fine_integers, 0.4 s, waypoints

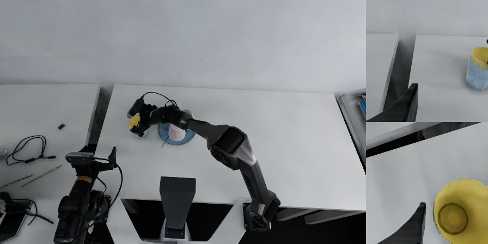R 337 182 112, 25 63 -73, 93 -36 1, 89. L 177 294 159, 95 -2 -32, -1 -100 3, 103. Camera -142 -15 900, 53 1 -85, 5 -100 2
33727,18188,11187,-21425,-14677,-8510,8928,17686,29415,15910,25261,162,18209,10280

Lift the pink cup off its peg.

32542,15468,17091,-22169,-13825,-9012,8032,17909,28993,16652,25601,-192,17584,10280
